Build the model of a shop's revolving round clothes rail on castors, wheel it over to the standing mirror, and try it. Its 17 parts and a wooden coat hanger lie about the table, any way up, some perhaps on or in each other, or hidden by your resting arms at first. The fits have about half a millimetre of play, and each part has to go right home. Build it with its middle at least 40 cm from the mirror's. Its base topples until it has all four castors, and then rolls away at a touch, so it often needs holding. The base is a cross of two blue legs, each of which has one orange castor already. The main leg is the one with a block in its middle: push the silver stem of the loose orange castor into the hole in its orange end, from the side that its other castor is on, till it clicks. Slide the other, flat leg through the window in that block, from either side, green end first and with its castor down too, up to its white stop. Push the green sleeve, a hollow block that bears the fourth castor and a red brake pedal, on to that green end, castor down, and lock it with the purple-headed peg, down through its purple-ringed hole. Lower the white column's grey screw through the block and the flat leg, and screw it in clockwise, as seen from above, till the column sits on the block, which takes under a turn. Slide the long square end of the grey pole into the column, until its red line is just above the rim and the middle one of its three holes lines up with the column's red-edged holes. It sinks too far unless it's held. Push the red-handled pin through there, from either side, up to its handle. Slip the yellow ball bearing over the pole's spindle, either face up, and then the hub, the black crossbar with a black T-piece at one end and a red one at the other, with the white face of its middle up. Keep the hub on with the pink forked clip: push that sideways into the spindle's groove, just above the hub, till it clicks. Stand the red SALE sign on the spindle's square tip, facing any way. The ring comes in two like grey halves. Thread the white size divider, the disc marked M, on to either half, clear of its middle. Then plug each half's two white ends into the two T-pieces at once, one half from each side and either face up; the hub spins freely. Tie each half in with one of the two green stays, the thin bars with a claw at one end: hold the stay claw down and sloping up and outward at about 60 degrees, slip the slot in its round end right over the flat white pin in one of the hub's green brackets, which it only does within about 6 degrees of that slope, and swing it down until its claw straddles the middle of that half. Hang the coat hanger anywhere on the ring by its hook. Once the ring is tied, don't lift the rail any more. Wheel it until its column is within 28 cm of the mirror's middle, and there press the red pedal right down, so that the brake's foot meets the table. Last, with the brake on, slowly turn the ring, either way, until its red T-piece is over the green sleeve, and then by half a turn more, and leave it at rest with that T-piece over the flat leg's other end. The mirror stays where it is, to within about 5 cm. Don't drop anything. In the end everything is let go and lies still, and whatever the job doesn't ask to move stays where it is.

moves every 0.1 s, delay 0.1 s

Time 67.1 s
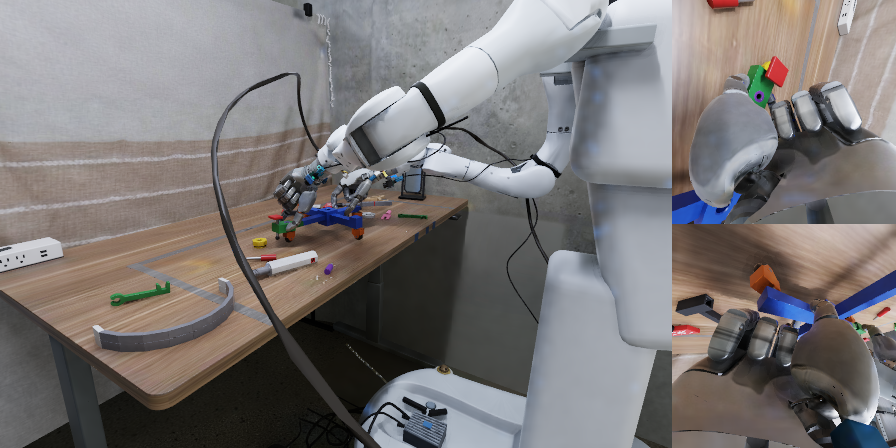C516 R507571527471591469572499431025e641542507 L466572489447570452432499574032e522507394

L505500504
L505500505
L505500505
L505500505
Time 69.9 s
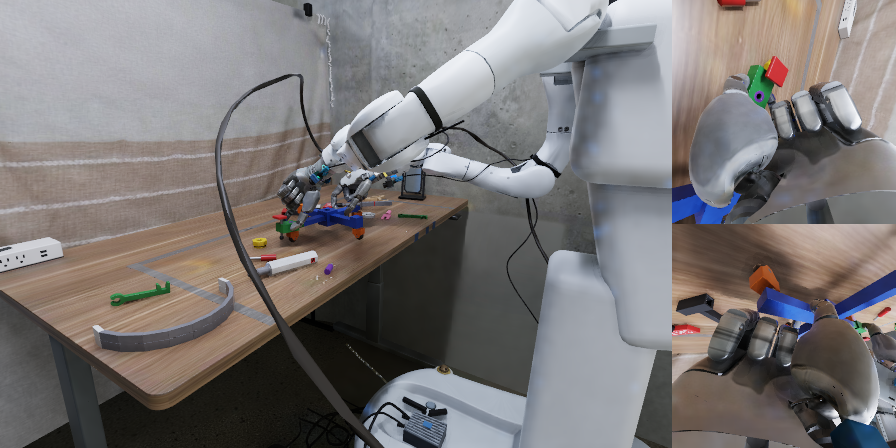C516 R506571527471591469572500431024e641542507 L469573491449569449430500571032e523508397

L512500512
R500500498 L500500500500500500490
R500500498
R500500497
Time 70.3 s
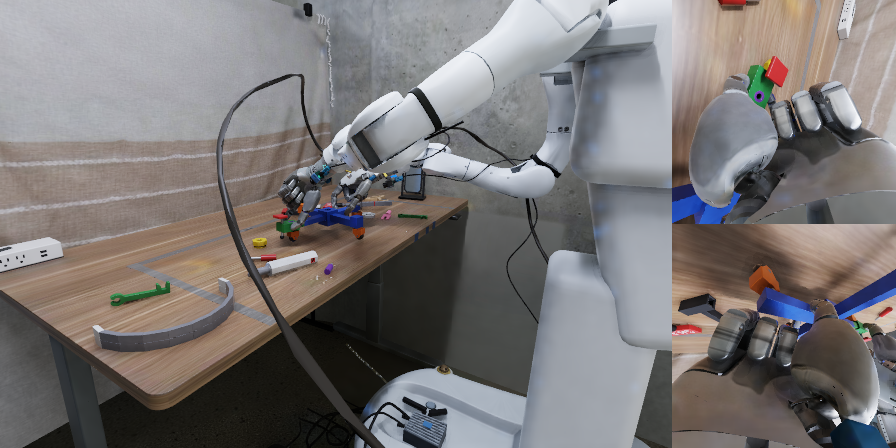C516 R507571528471591469572500431024e641542507 L469573491449569449429500571032e523508398

R500500498
hold
L502499501501500499490
L502499501502501498490
L503499503502501497490
L505499505502501498490
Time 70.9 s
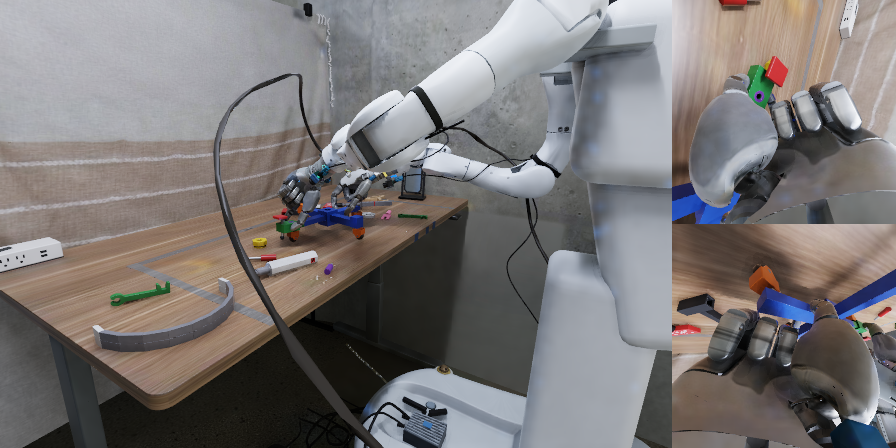C516 R506571527471591469572500431024e641542507 L469573491450570450430501571032e523508397

L506499506
L508499508
L508499508
L500500500500500500490
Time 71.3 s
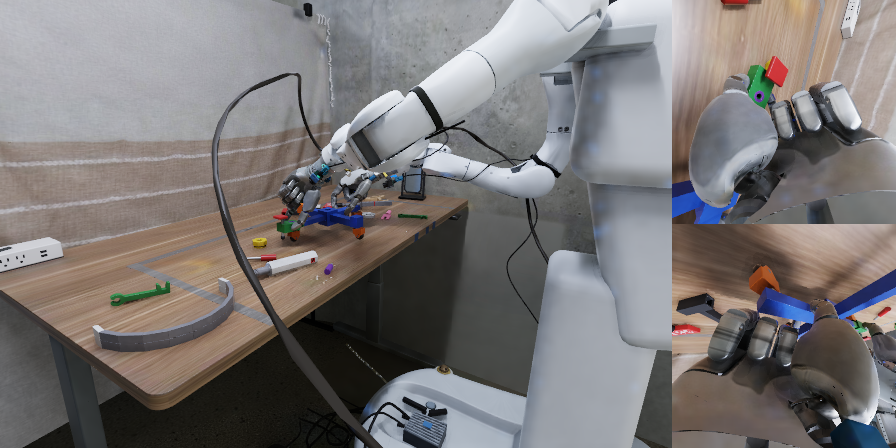C516 R506571527471591469572500431024e641542507 L469572491450571450429501571032e523508396

L500500500
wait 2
L501500501501501500490
L502500502501503499490
L504500503501503499490
L505499505
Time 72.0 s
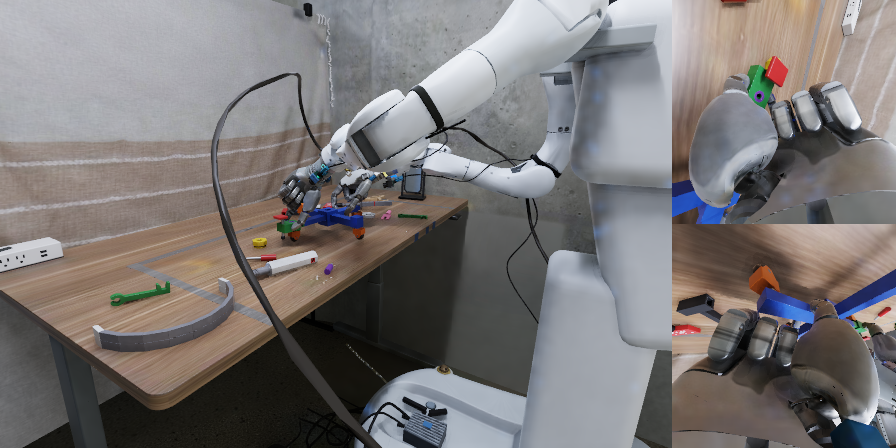C516 R507571527471591469572500431024e641542507 L469573491449571451431501572032e522508396

L507499507
L508499509
L509499510
L500500500500500500490
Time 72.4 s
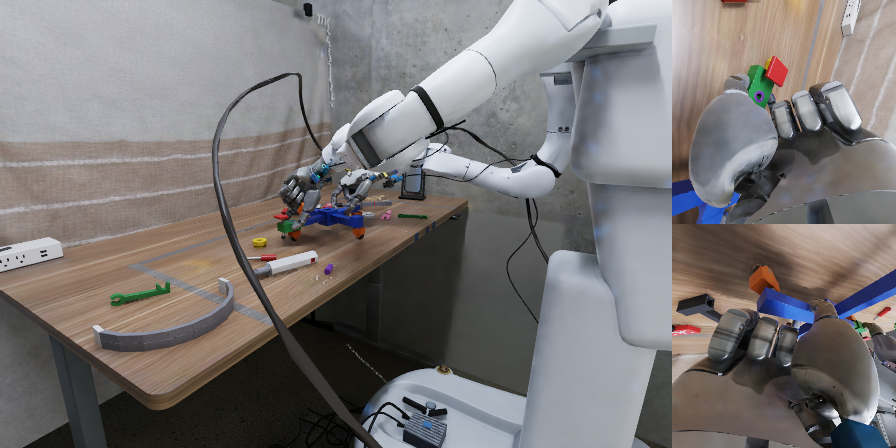C516 R507571527471591469572500431024e641542507 L470572491449571451431500572032e523508396

hold
hold
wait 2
L501499501498500502490
L501498502497500504490
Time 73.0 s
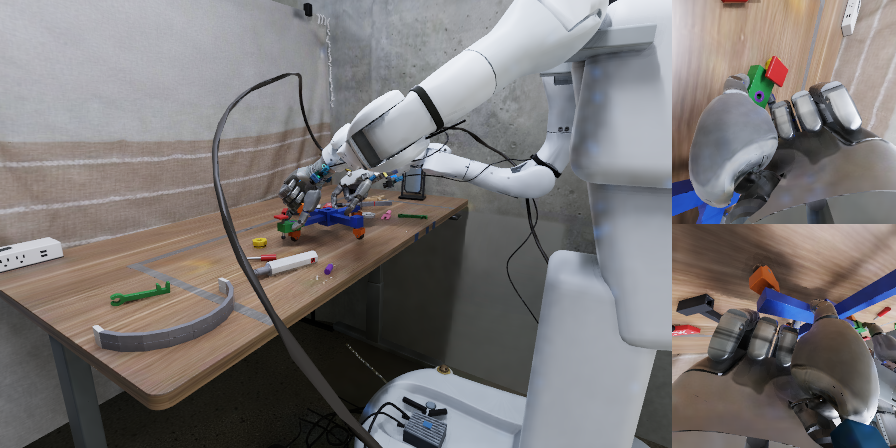C516 R507571527471591469572499431024e641542507 L470572491449570450431501572032e523508396

L502499502499498501490
L502500502502495498490
L501501502504497496490
L500501501505501495490
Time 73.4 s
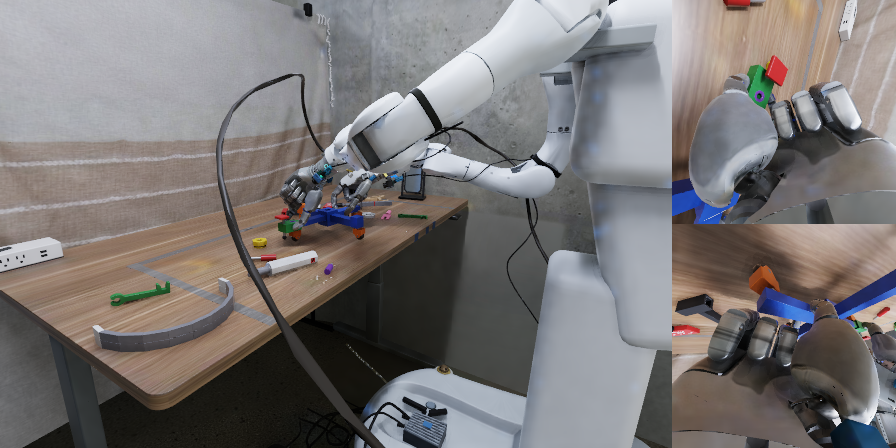C516 R507571527471590469572499431024e641542507 L470573491451570448428501570032e523509398

L498500500503504498490
L497498500501505500490
L496498499498504503490
L496496499496502505490
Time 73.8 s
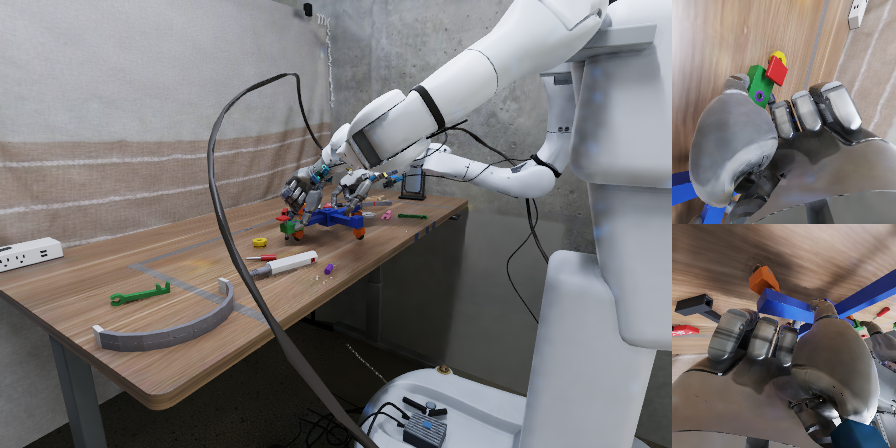C516 R506571526471590469573499431024e641542507 L471573492450573454433501574032e523508395

L499498500497498503490
R500500502 L501500500500495500490
R500500502 L501500500501496499490
L499500498
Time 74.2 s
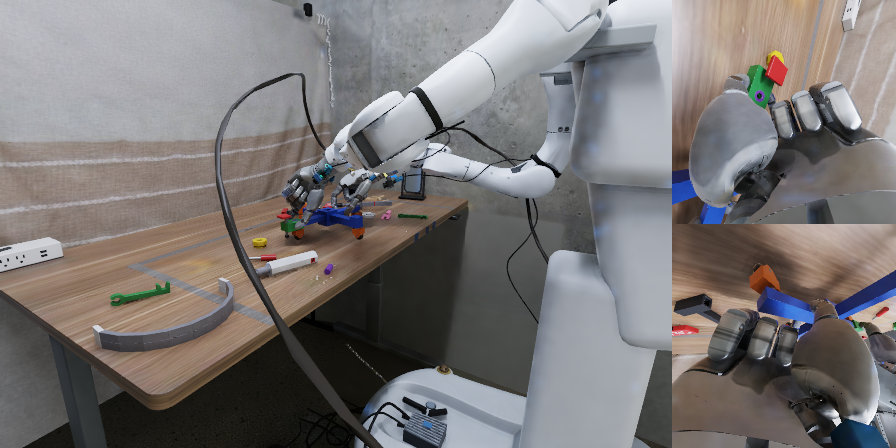C516 R506571526471590469573499431024e641542507 L472572493449571452432500573032e523508397

L498500498
L499499499
L500500500500500500490
hold
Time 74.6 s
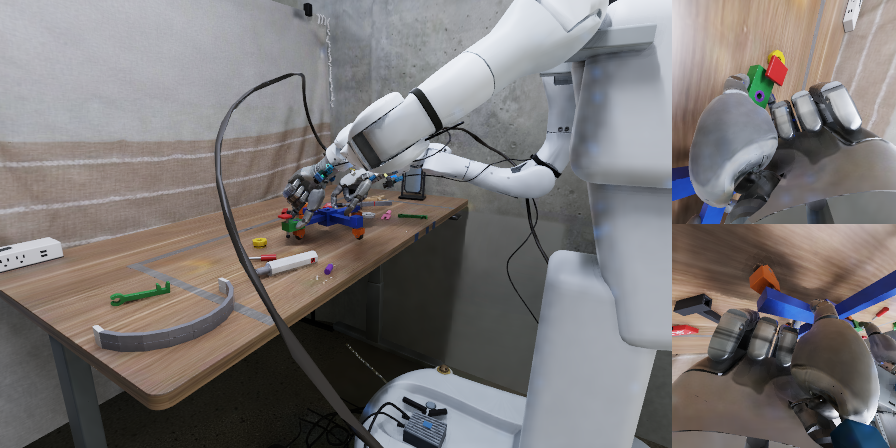C516 R506571526471590469573499431024e641542507 L472572494449571452431500573032e523509397

hold
hold
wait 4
R500503501 L500503499499499502490
R500506500499500501490 L500506499498499503490
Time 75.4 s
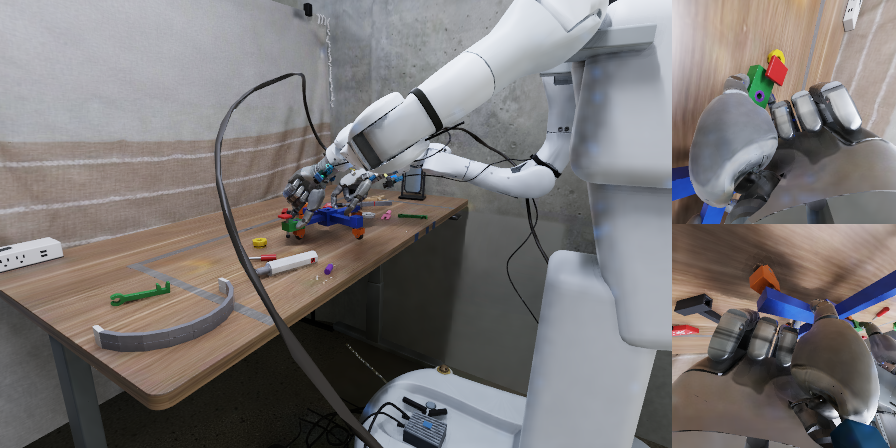C516 R506571527471590469573499431024e641542507 L472572494449571452431500573032e523509398

R500507500 L500508499497500503490
R501507499499500502490 L501506499
R501507499 L501503499
R501507499499500501490 L501502499
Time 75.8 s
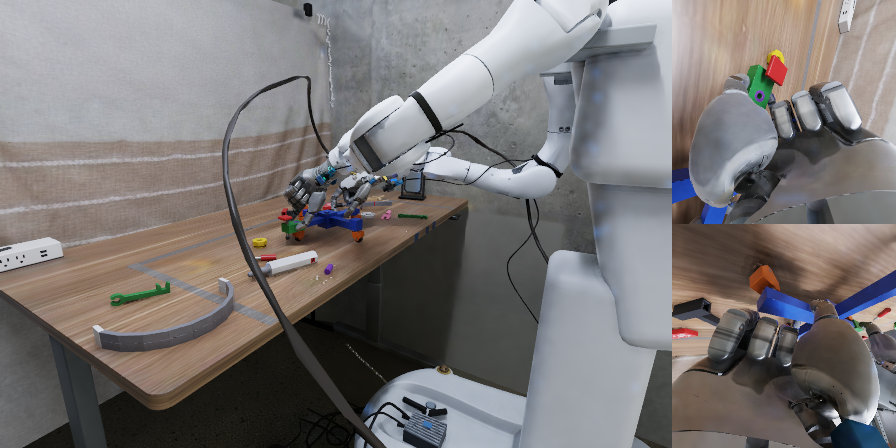C516 R506573527469590468573500431024e642542506 L472574494447568450431499573032e524510399

R501504499
R501502500
hold
hold
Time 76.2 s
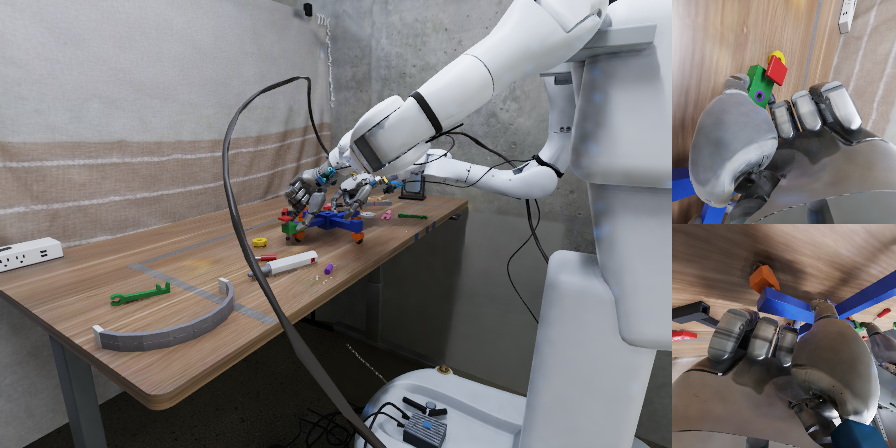C516 R506574527469589468573500431024e642542506 L472574494447568450431500573032e524510399

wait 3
L500501500500500500522
L500500500500500500522
L500500500500500500517
L497500498
L497500498
